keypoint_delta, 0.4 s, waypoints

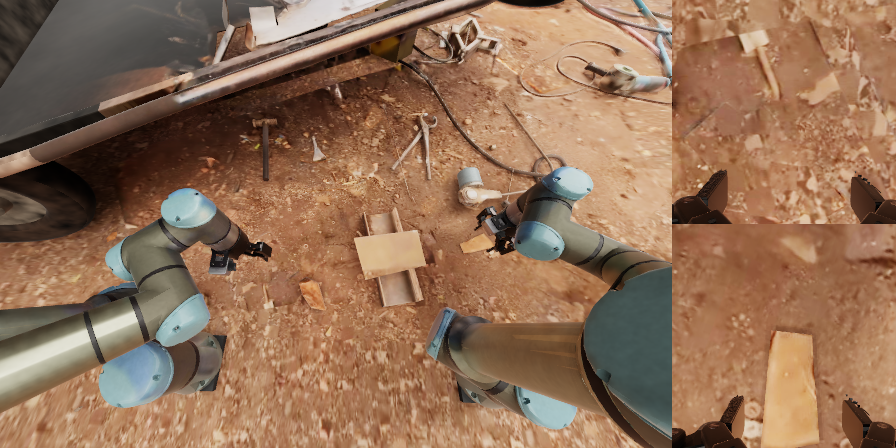R 469 705 273, 0 100 0, -31 0 95, 72. L -268 663 205, 4 100 0, -100 4 4, 88. Camera 759, -2 90 43, 100 2 0

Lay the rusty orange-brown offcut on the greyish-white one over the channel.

R500504500498501504501501495 L341498492492498512499502486
